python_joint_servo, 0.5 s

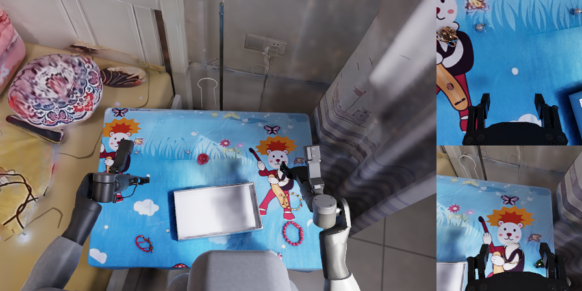R joints -6 21 -2 -124 26 61 -9, 466 -234 209, 79 9 -60, 14 -99 3, 72. L joints -11 53 23 -97 -74 56 17, 452 308 84, 43 -15 -89, -18 -98 8, 64. Camera 25 36 1281, 42 -1 -91, 1 -100 2
right.servo_j([-0.107, 0.362, -0.032, -2.161, 0.459, 1.070, -0.161])
right.gripper.move(0.072)
left.servo_j([-0.186, 0.931, 0.409, -1.699, -1.288, 0.983, 0.299])
left.gripper.move(0.064)

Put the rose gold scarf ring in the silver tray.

left.servo_j([-0.615, 0.619, 0.447, -1.142, -1.491, 1.070, 0.796])
left.gripper.move(0.066)
